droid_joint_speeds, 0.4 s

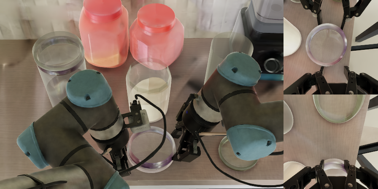R joints 98 -75 115 -132 -70 -81, 484 -83 29, -1 34 -94, -100 0 0, 60. L joints 43 -74 115 -139 -95 -148, 453 47 18, 3 -17 -99, -98 -17 0, 59. Camera 12 0 861, 61 0 -79, -1 -100 -1

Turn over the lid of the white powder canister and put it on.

[-0.09, -0.05, 0.03, 0.05, 0.21, -0.13, 0.31, -0.01, -0.07, -0.03, 0.10, 0.01, -0.04, 0.32]
